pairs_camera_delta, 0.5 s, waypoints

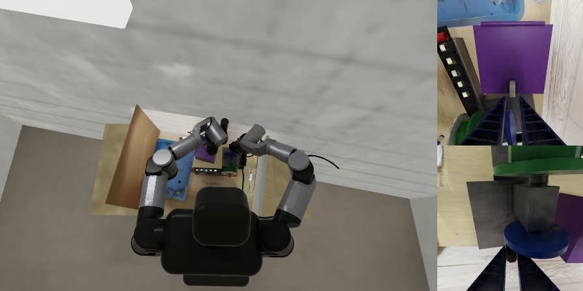R 98 31 1324, -18 29 94, -98 -9 -16, 17. L -26 18 1292, -7 29 96, 25 -92 29, 22. Camera 1362, 1 -30 -95

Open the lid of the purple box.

R: grip=-17 | L: position x=-2 y=+6 z=+21 rotation rx=+0.1 ry=+0.1 rz=+0.3 grip=-3
